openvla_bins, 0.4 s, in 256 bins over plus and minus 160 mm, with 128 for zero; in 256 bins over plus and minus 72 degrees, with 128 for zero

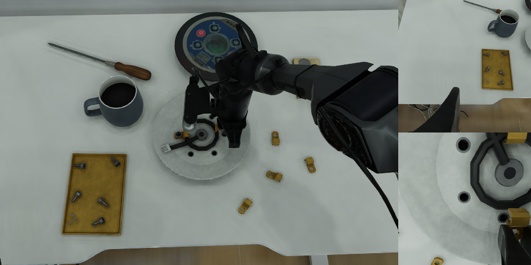R 58 -13 883, -3 41 91, -5 -91 40, 14. L -284 150 485, -3 -42 91, 100 -4 2, 100. Camera 863, 2 -41 -91

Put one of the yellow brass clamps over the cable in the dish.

128 132 136 128 128 128 0 128 128 128 128 128 128 255
